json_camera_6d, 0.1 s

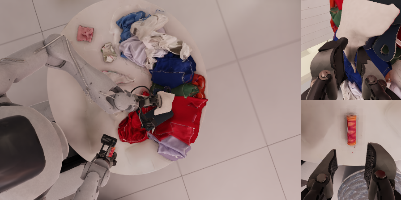R -199 265 1455, 9 -15 98, 93 35 -3, 36. L 38 7 1413, 73 -2 68, -66 19 72, 11. Camera 1575, 0 -8 -100
{"right": {"position": [-0.199, 0.265, 1.455], "rotation": [0.345, -0.922, -0.175, 0.935, 0.355, -0.026], "gripper": 0.036}, "left": {"position": [0.038, 0.007, 1.413], "rotation": [0.146, 0.981, -0.129, -0.663, 0.194, 0.724], "gripper": 0.011}}

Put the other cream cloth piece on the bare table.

{"right": {"position": [-0.199, 0.265, 1.455], "rotation": [0.345, -0.922, -0.175, 0.935, 0.355, -0.026], "gripper": 0.037}, "left": {"position": [0.040, 0.002, 1.405], "rotation": [0.153, 0.979, -0.135, -0.652, 0.203, 0.730], "gripper": 0.000}}
